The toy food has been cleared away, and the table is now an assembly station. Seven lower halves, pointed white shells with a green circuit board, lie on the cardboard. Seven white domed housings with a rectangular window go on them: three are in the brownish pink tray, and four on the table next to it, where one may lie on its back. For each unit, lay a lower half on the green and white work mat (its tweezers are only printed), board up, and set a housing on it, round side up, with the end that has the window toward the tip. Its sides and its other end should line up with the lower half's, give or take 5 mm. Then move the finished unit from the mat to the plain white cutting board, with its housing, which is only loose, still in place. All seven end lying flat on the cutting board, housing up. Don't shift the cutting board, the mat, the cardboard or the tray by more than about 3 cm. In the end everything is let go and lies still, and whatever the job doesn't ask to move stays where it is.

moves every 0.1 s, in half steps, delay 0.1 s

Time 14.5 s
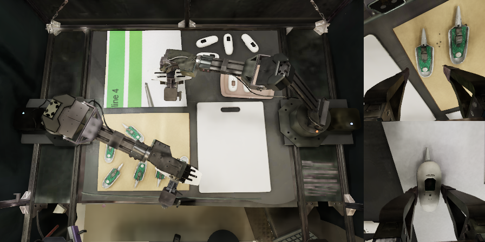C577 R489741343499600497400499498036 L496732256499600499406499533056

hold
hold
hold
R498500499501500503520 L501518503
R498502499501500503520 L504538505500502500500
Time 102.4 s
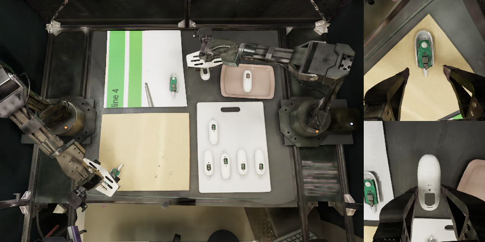C577 R517732353499599517599499512036 L432732251498600499420499559056

R401486439503518504500
R427486458504512505500
R460486481503506504500
R480486496
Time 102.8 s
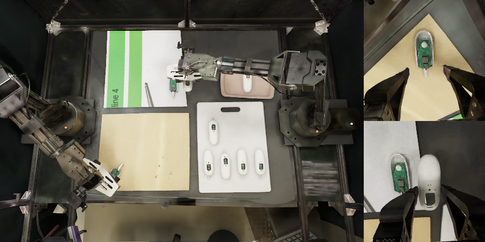C577 R502732342501598518600499502036 L432732251498600499420499559056

R488486501
R490486501
R490488501
R490488501
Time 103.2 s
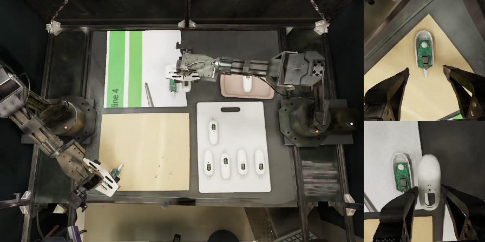C577 R501731342501598518600499501036 L432732251498600499420499559056

R492490502
R496494500
R497496501
hold
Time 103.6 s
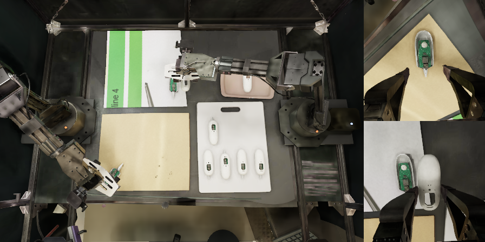C577 R500730343500598518600500501036 L432732251498600499420499559056

R498496499
hold
R489500499
R478502499
R454516496
R437526495501498498500
R444534495
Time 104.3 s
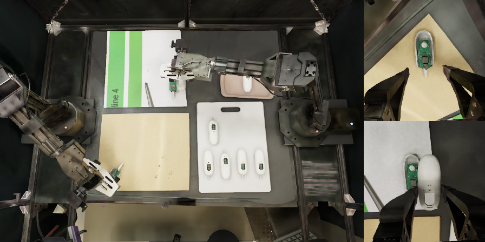C577 R496730343499598519600501501036 L432732251498600499420499559056

R459538496
R479526497
R491512500
hold
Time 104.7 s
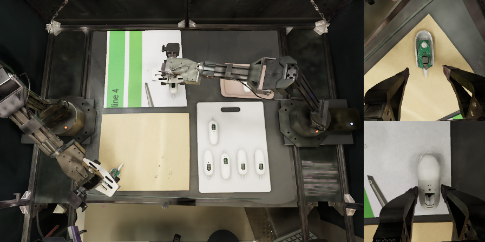C577 R488736342500598519600500502036 L432732251498600499420499559056

hold
R500512500
R500522500
R500526500
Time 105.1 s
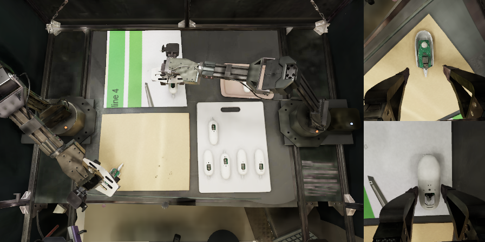C577 R488737342499598519600500502036 L432732251498600499420499559056

R503526499
R508520498
R508514498
R508510498
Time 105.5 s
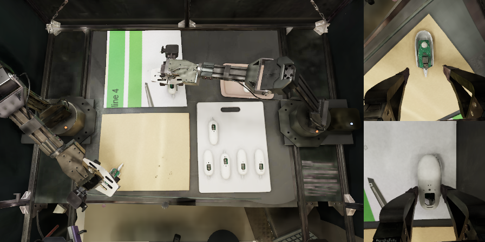C577 R487739343498598519600501502036 L432732251498600499420499559056

R508510498
R508510498
R508510498
R505506498
R504504497
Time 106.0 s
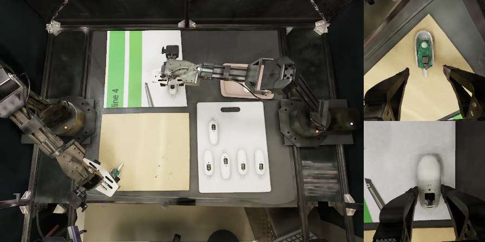C577 R488740343499598519600501502036 L432732251498600499420499559056

R503502499
hold
hold
hold
R501502498500500500520 L502520501
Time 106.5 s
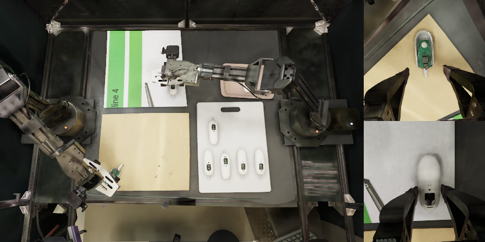C577 R488740342500598519600500502036 L432732251498600499420499559056

R500504500500498500520 L500540500
R498504499497498501507 L499552502
R500504500493500501500 L498554504
R498510499482500499500 L498546504
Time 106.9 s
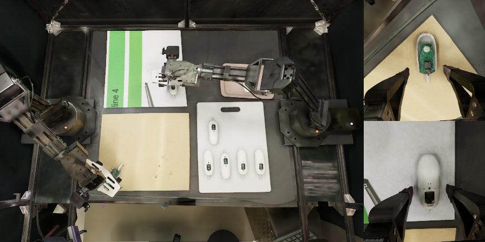C577 R488741342500598518600500502052 L432738250499600499420500559056

R500516500474498497500 L497536505
R497510510475500500500 L497522505
R495504513481502501500 L497512505
R494498511489502503500 L496506507
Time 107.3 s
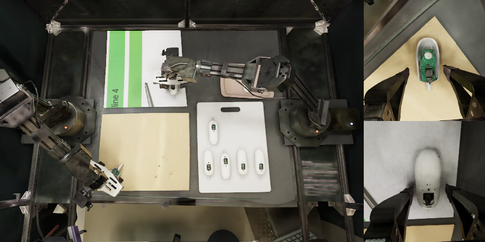C577 R489744340502600506600498504051 L433743250499600498420500560056

R493494508 L494504506
R493494508 L496504507
R493492508 L498502504
R493492510
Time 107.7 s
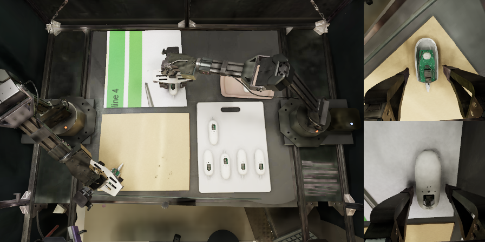C577 R489745340502600502600498503051 L432743250499600499420500560056

R495494509
R499496506
R500498504
hold
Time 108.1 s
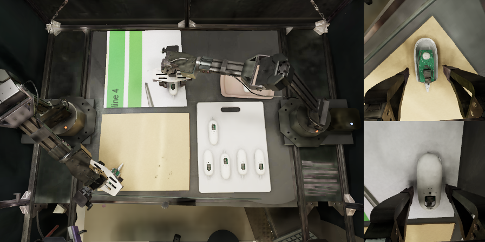C577 R488744341501600501600499503051 L432743250499600499420499560056

hold
hold
R500498500500500500480 L499500502500500500476
R500498500500500500480 L500500500500500500476
R498498499500500500489 L500500500500500500486
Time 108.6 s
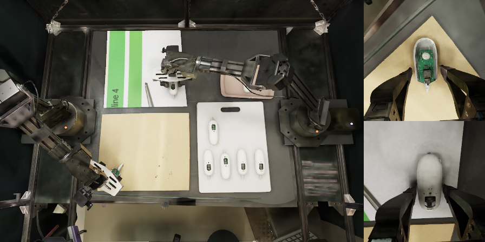C577 R488744341501600501600499503039 L432744251498600499420499560041

R497498501500500500495 L501500498500500500495
R500500500500500500495
R500500500500500500495
R501458498500500500505 L501458498500500500506
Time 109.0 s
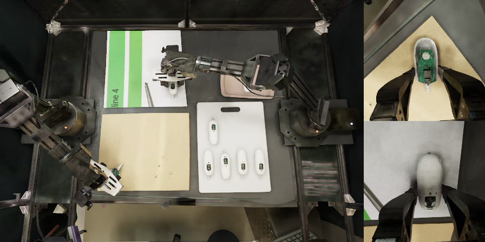C577 R488744341501600501600499503037 L432744251498600499420499560036

R501416498 L501416498
R513418489 L514420512498496499500
R526436478 L524446527496492498500
R561466447 L552474567496484498500
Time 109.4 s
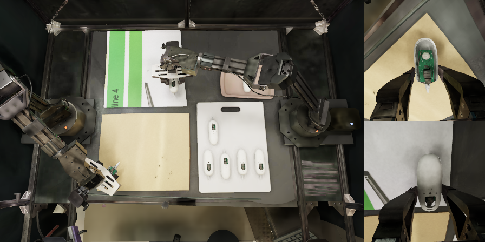C577 R489736341502600501600498503037 L431735252497600501419497559036

R590482422 L572486598496480498500
R609490400 L583494624498474499500
R619494394 L584496634498472499500
R625498395 L585496637499470497500
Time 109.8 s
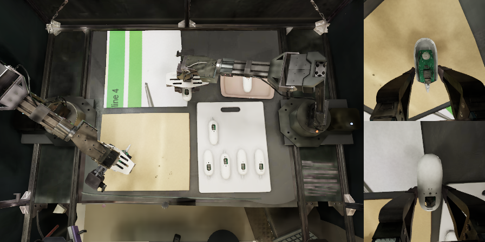C577 R502732331501600502600499502037 L442732267498600499413499550036

R627500396 L585496637499472497500
R629504397 L590496635499472497500
R629508397 L591496634498472499500
R626516402 L590496635498472499500
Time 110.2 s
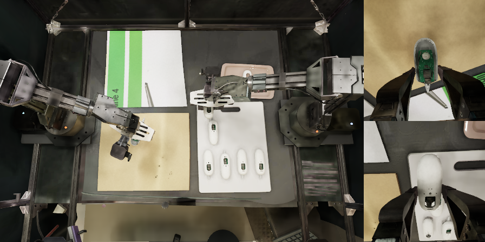C577 R525730311499600502600501502037 L459732294499600499405499531036

R625522404 L590496635499472497500
R598534428 L592496636499472497500
R573544449 L590496635500474500500
R545556476 L587508634501474498500
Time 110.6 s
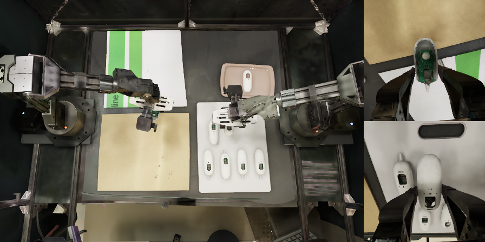C577 R543732296498600502600502503037 L474733318499600498401499514036

R527562492 L584524630499474497500
R517558498 L566534600499482497500
R518554501501500494500 L548538571499488497500
R519542499501500494500 L529532534
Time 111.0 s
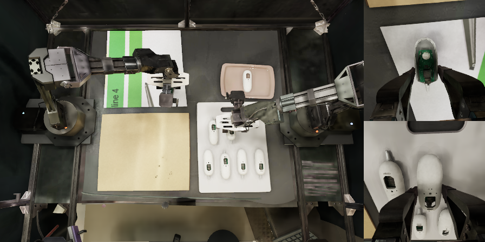C577 R545738294497600502600503503037 L485737337498600498400498500036

R518534501502500492500 L519522515
R516526500502500492500 L513512505
R519522499502500492500 L512504504
R517518498501498494500 L508498502
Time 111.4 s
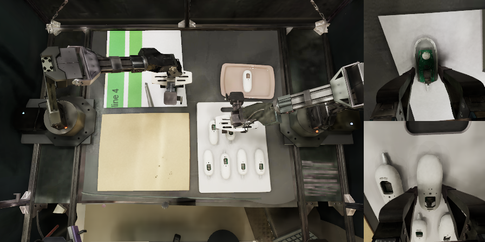C577 R545741294497600502600503503037 L488744341498600497400498497036

R517518498501500494500 L507494504
R517518498501500494500 L507494504
R519518499502500492500 L507494504
R514514499501500494500 L508494502
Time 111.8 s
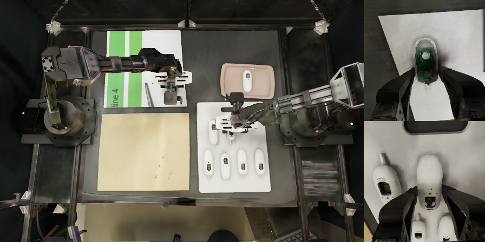C577 R546742294498600502600502503037 L488744341498600497400498498036

R509508500 L507494504
R504504500 L505494503
L504496502
hold
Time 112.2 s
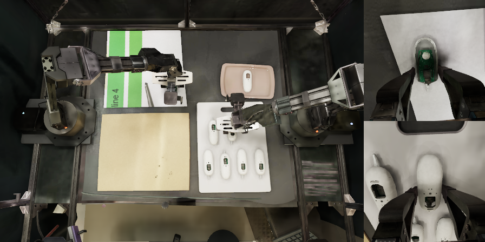C577 R547744294500600503600500503037 L489744341499600497400499498036

hold
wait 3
R500502500500500500516 L500500500500500500521
R500502500500500500516 L500502500500500500521
R500458500500500500510 L500458500500500500513
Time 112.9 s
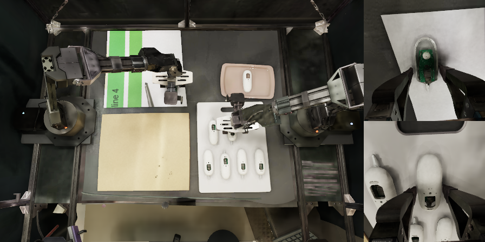C577 R547744294500600503600500503046 L489744341500600497400500498049

R500414500 L500416500
R494416499 L487416495
R489444499 L473440487
R494472515500500504505 L434466475
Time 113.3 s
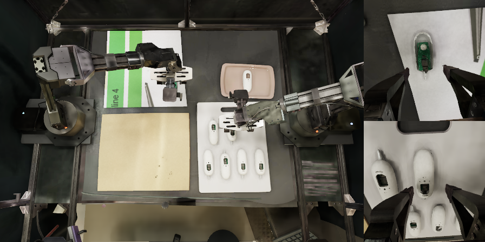C577 R549735294502600503600498503051 L488734341499600497400499498056

R499482531500500504505 L400480462
R512486575 L380484453
R529494611499504502500 L373486449
R540496636499508502500 L367490448
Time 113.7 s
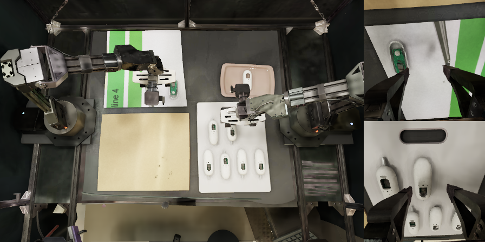C577 R550732301501600502600499504055 L471729336500600497400500498056

R545496640499510502500 L367490448
R546496641499508502500 L369494447
R547496639500508500500 L374494447
R546498637502508501500 L402500458
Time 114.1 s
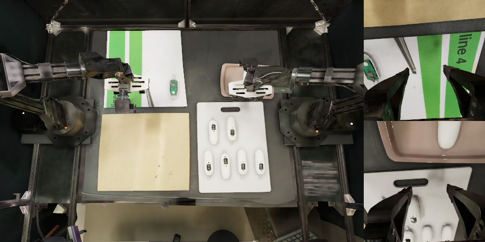C577 R558732325501600501600499501055 L449726328502600498400502498056

R543500635502508501500 L428504470
R526500607503504504500 L458510482
R515500581 L477512488
R501498544 L489512492
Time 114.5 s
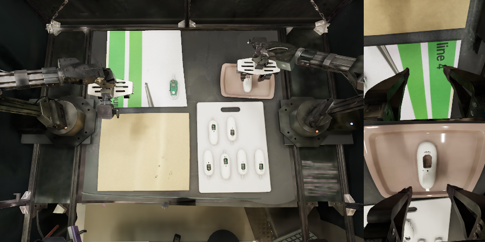C577 R566733345502600500600498497055 L438725324502600498400502498056

R495494527 L492512493
R491492516 L493510496
R491492513 L493510496
R492492514 L494510494
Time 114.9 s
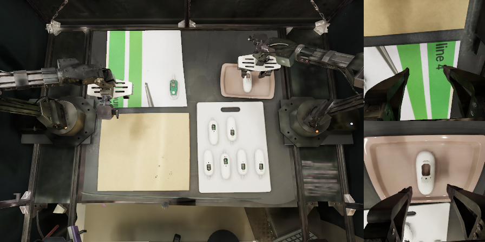C577 R567734348502600501600498497055 L438725323502600498400502498056

R492492514 L496508495
R494494511 L496504498
R497496505
hold
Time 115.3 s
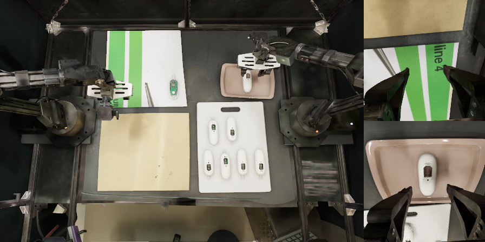C577 R566733349500600502600500497055 L437726323500600498400500498056

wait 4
R501520498
R501540498
R504554497
R508558493
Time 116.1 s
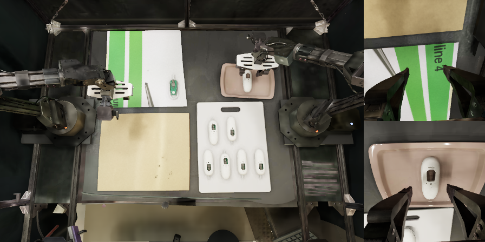C577 R565736350499600503600501497055 L437726323500600498400500498056

R509550491
R509540491
R509524491
R509514491
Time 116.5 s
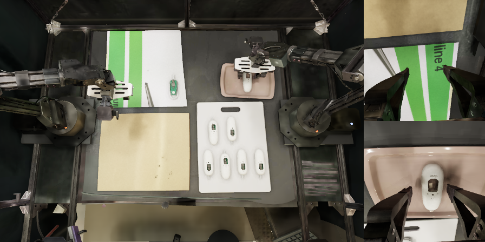C577 R564743350499600503600501497055 L437726323500600498400500498056

R509510491
R512508491
R510508490
R510508490
R508506493
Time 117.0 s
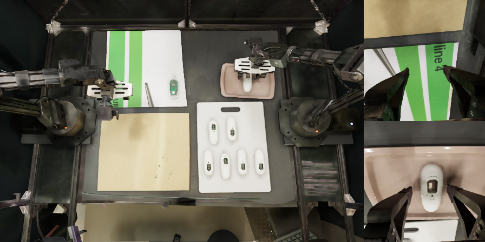C577 R565744350499600503600501497055 L437726323500600498400500498056

R505504496
hold
hold
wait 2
R500500500498500499475
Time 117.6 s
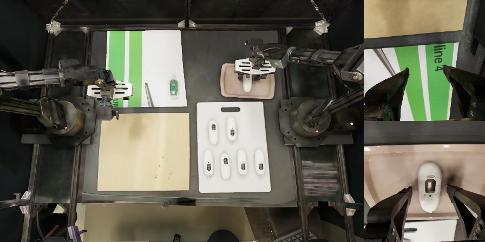C577 R566744349500600502600500497055 L437726323500600498400500498056

R501500498498500499475
R500498500500500500486
R499498502500500500495
R499498502500500500495
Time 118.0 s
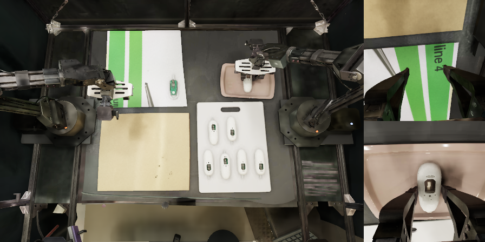C577 R566744349501600501600499497036 L437726323500600498400500498056

R499498502500500500495
R498454504502500501505
R496410503
R478416502
R462444502
R423474495
